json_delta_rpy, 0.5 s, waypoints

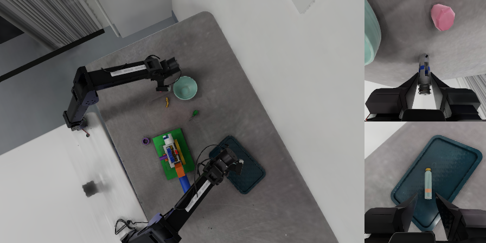R 565 -202 40, 48 -20 -85, -63 -76 -18, 42. L 498 354 59, 22 45 -87, -90 44 1, 26. Camera 413 -17 936, 5 10 -99, 88 -47 0

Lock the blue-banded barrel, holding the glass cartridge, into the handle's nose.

{"right": {"position": {"x": 3.9, "y": -2.7, "z": -12.8}, "rotation": {"roll": -0.5, "pitch": -0.8, "yaw": -0.4}, "grip": 0.48}, "left": {"position": {"x": 0.5, "y": -1.4, "z": -2.2}, "rotation": {"roll": -0.4, "pitch": -0.2, "yaw": -0.2}, "grip": 0.00}}
